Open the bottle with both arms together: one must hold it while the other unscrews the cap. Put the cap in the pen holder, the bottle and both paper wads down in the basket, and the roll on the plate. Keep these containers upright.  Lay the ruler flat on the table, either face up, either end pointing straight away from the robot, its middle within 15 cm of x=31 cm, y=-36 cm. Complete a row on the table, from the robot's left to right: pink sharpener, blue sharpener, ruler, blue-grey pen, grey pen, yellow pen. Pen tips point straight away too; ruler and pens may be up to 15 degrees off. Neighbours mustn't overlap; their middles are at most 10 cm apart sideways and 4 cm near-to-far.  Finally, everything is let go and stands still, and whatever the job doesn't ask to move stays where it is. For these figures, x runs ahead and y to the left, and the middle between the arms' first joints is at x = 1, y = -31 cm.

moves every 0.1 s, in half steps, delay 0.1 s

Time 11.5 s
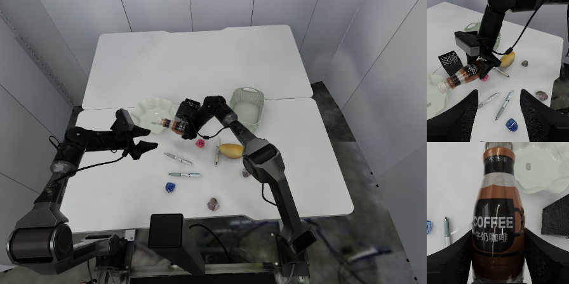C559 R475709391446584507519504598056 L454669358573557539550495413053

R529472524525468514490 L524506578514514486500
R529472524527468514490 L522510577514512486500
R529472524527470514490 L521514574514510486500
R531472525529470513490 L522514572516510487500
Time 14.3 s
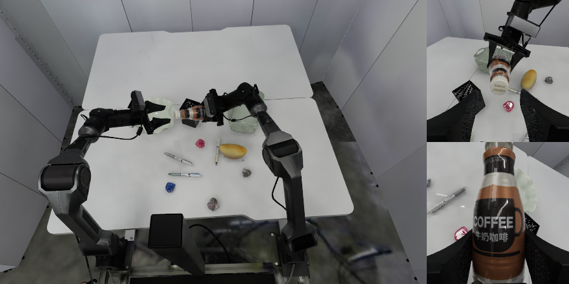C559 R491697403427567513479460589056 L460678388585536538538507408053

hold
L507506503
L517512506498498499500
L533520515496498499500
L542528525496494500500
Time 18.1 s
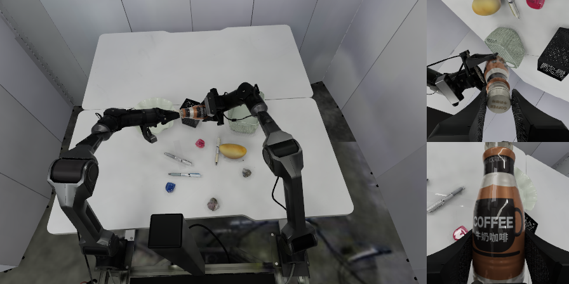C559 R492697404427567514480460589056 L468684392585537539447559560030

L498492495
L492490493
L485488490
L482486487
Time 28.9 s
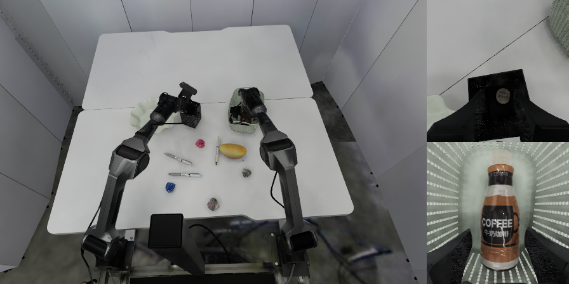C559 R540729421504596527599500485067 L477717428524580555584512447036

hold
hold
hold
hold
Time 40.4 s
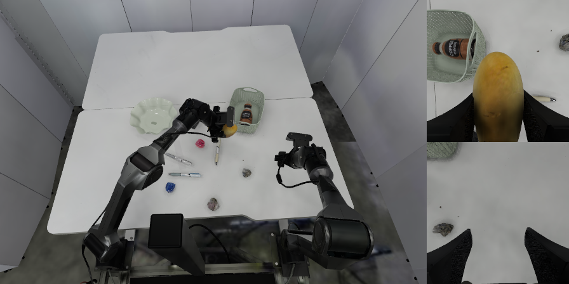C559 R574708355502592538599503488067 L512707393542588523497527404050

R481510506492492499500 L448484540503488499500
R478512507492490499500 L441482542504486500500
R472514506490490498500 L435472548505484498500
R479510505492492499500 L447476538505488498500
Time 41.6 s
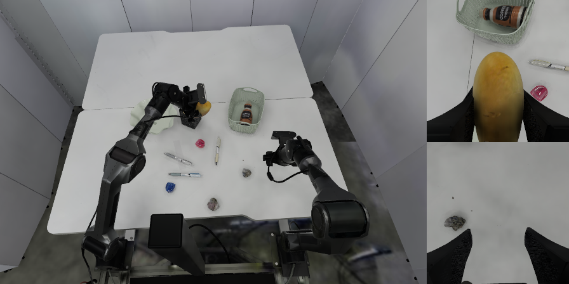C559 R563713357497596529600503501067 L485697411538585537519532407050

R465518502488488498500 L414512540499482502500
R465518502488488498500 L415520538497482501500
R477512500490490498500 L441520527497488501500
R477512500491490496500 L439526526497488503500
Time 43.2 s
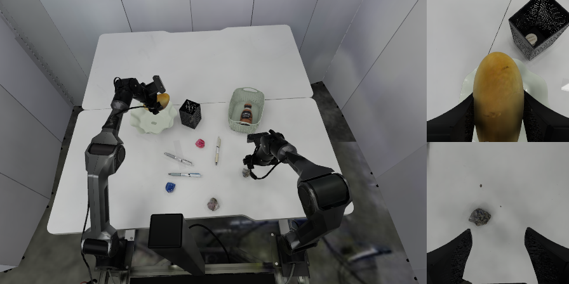C559 R547721357495599514598502520067 L441706424524588541546526415050

R467520492489488496500 L442570512490488503500
R471518491489490496500 L455562511492492503500
R471516491491490496500 L469572509490494503500
R473516492491490496500 L480576507490496503500
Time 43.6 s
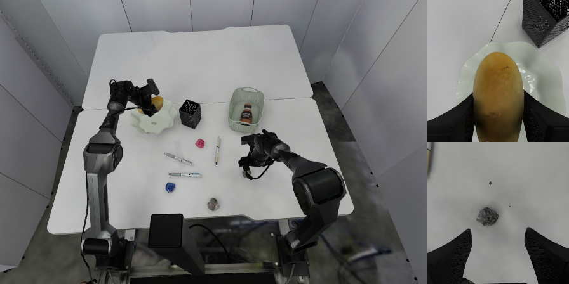C559 R543724357496599510597501525067 L434713425522590538550523417050

R476514491491492496500 L486570508493498502500
R481512493491494495500 L489564506493498502500
R486508492493494495500 L491556507
R488508493495496496500 L491552507497498503500
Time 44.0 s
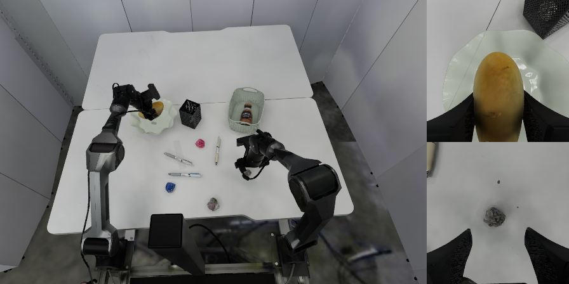C559 R540725356497600507596501528067 L434721425521592534551519416050

R489506494494496498500 L491546507
R493506495494496498500 L490544505497500503500
R493506495494496498500 L490540505
R491506495495496496500 L490538503497500503500
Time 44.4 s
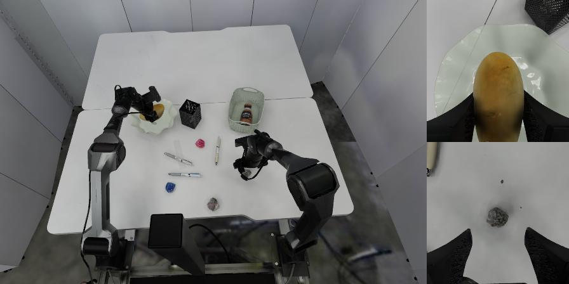C559 R539726356497600506596501529067 L433725425521592532551518416050

R489508494495496496500 L490536505
R488508493495494496500 L492534505497500503500
R489508494494496498500 L492532505
R491506495494496498500 L490528503497500503518
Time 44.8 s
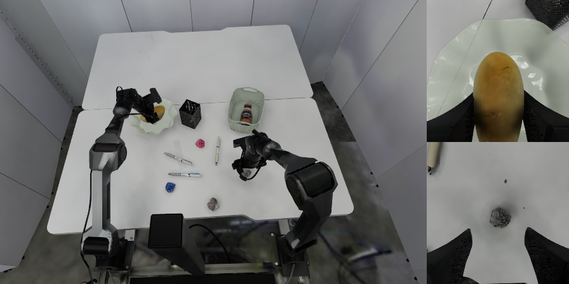C559 R537727355497600505595501530067 L433728426521593531551517416050

R496504494494496498500 L490524498497500503518
R496502494495496496500 L490520498497500503511
R496502494 L490520498
R495502496 L490520498
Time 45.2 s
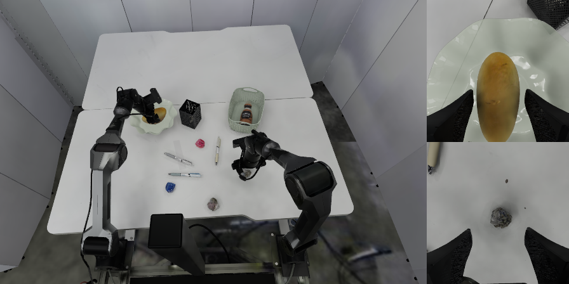C559 R537727355498600504595501531067 L434729426521592532551517416066

R497502497 L491522496
R501502498 L491522496
L491514496
L494508498
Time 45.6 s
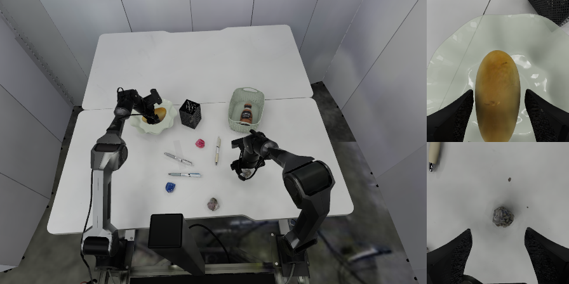C559 R536727355498600502595501532067 L433730426521593531551517416066

L496504499
hold
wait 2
R504506512
R509512523500498500500
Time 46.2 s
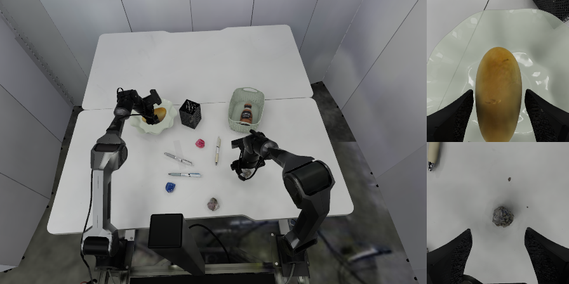C559 R536728355499600502595501532067 L432731426520593531551517416066

R507538522
R506560517
R504558512
R505548508
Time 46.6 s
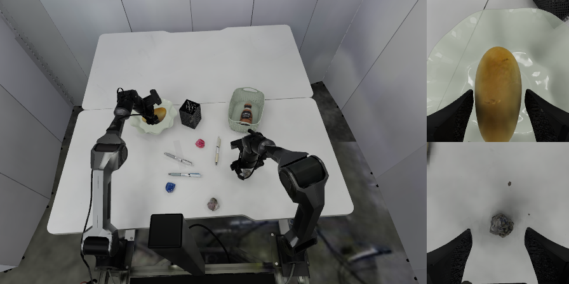C559 R537734357500600500594500533067 L432731426520593530551517416066

R507528505
R506514502
R506508502
R506506500
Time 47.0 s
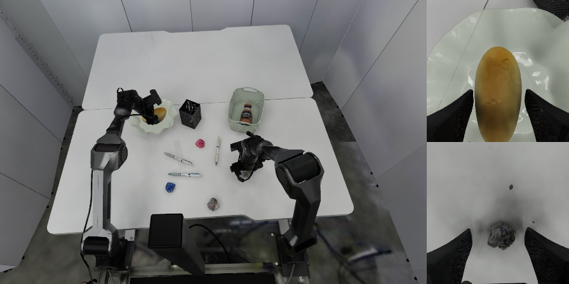C559 R537738357499600501594500533067 L432731426520593530551517416066

R506506500500500500460
R506504500500500500460
R504504500500500500460
R502502501500500500467
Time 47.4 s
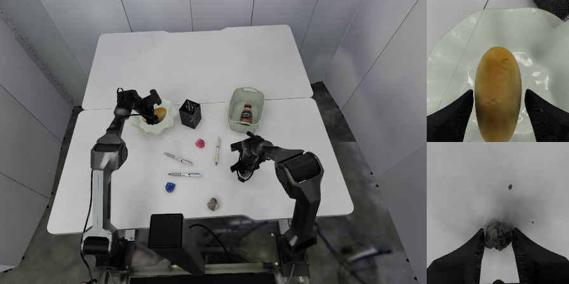C559 R537738357499600501594500533029 L432731426520593530551517416066

R502502501500500500477
R502500501500500500477
R500500500500500500477
R500486500
R500474500
R500446500
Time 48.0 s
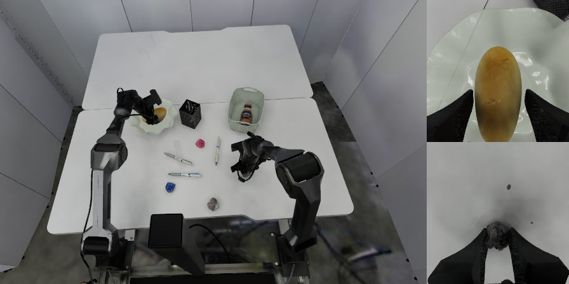C559 R537738357499600501594500533025 L432731426520593530551517416066

R499420502
R499420502
R500432500
R500458500
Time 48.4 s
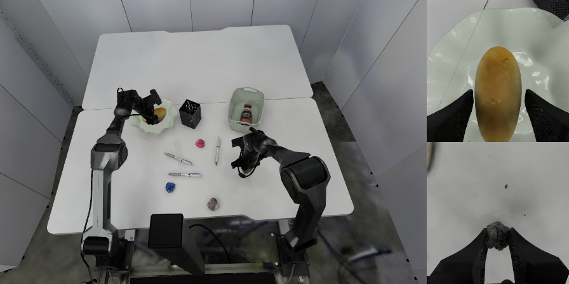C559 R537728358499600501594500533025 L432731426520593530551517416066

R498474499
R497484501
R497486501
R497484503
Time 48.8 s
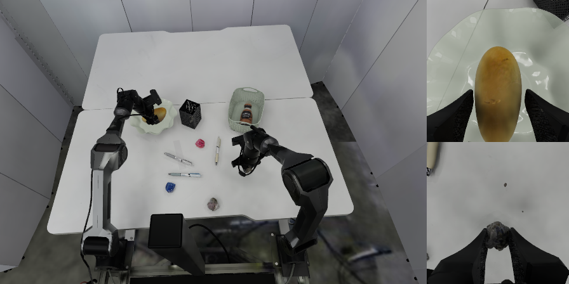C559 R537727357499600501594500533025 L432731426520593530551517416066

R497484503
R497488503
R497494501
R500496500
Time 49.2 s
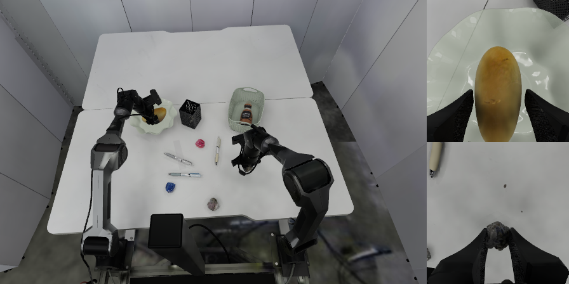C559 R537725358499600501594500533025 L432731426520593530551517416066

hold
hold
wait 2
R495496513502498501490 L499490497
R490490526506498502490 L497480497503500499500
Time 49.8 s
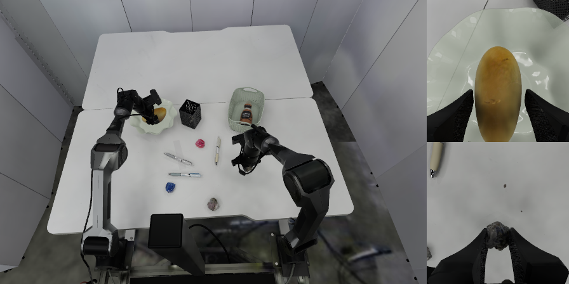C559 R537725358499600502594500533025 L432731426520593530551516416066

R485482550509494505490 L498464495
R481480566509492505490 L498444495509500499500
R483484562506492507490 L499436497509500499500
R482482564506492507490 L502434494511500500500
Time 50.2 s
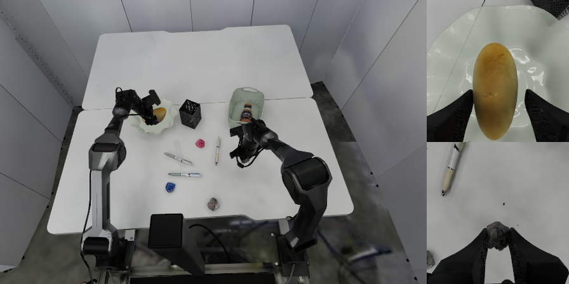C559 R535720367496600508593501537024 L432729424520594529551516416066

R481480566508492507490 L507434494511502500500
R482478570510492508490 L508438490511502500500
R483476573510492508490 L515438489512502502500
R483474573510490508490 L518440486512504502500
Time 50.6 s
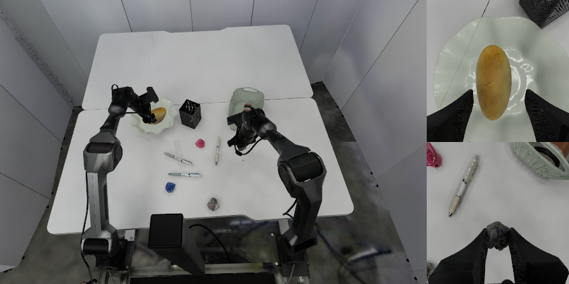C559 R531716379492599514591502541024 L431722421520593531551517416066

R485478567510490508490 L525446486512504502500
R487476568510490508490 L533450481511506504495
R488472570512490507490 L538454474511508504495
R489476562511490506490 L535458475511508504490
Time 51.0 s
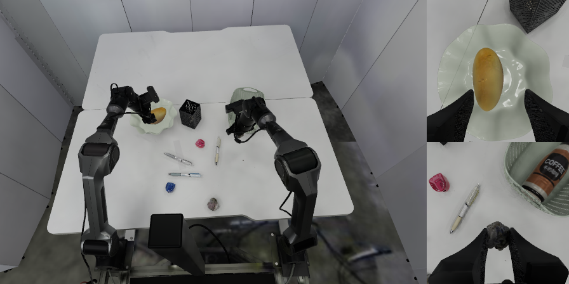C559 R529709392486597521588502547024 L435716416518593531548519414063

R491474563512490507490 L537458471511508504490
R491472567514488508490 L536458467511508504490
R495478558512490507490 L532462472511506504490
R497486565513488505490 L534462468511508504490
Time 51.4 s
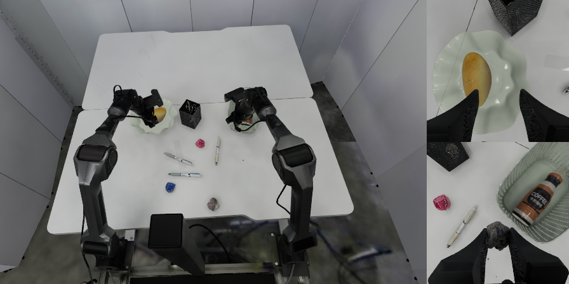C559 R528704402482594528586501552024 L439712410517593532544521413050

R496496573515486506490 L534464462511508504490
R495502562513488505490 L530468466511506504490
R501516565516488504490 L528468466512506502492
R502524574518486503490 L526470465512506502500
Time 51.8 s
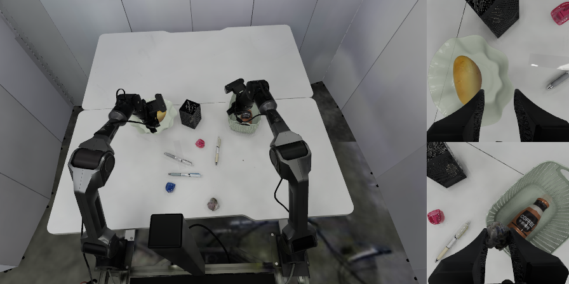C559 R527703413478591534582498557024 L442710402516593532539524411036

R501528582522486504490 L525472462512506502500
R505532588525486503490 L526472461512506502500
R507534588526488504490 L525474458512508502500
R510536587526488504490 L523474457510508502500
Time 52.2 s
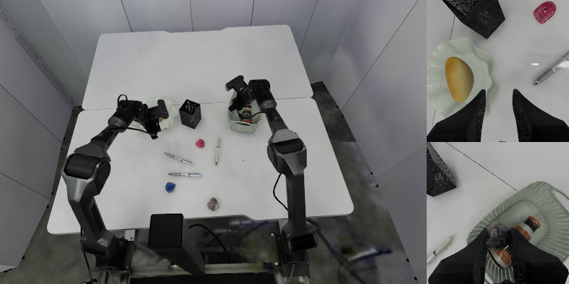C559 R528708426474587543576491564024 L445708393515593533534527410033

R514538587527488502490 L522476455510508502500
R519540584530488501490 L520478452512508502500
R521538579528490500490 L520480454512508502500
R519546567524492498490 L519482451513510501500
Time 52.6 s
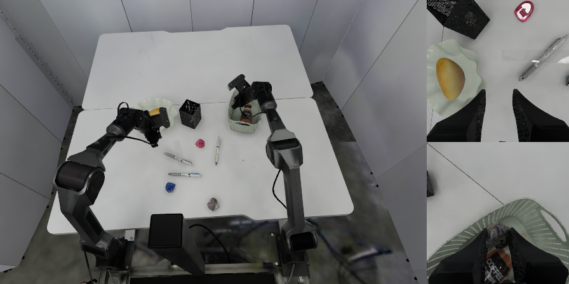C559 R531714437471581551572484568024 L447707385514593534530529409033

R515548555520494499490 L519484451513510501500
R511546543515496499490 L516484457511508500500
R506542528510498502490 L515484465511508500500
R504536519507500503490 L513484473511506500500
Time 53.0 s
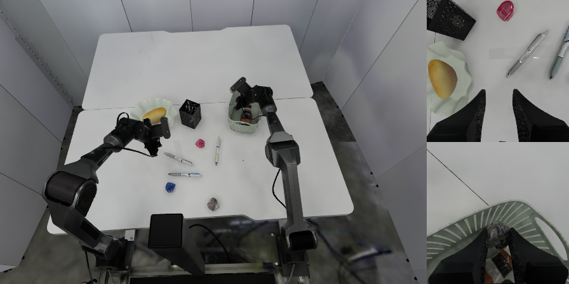C559 R533723445470577556568477569024 L448707376514593535524531408033

R501530513 L513486477511506500500
R503530510 L513486483509504499500
R503530508 L511486487510504497500
R502526505 L511486494508502497500
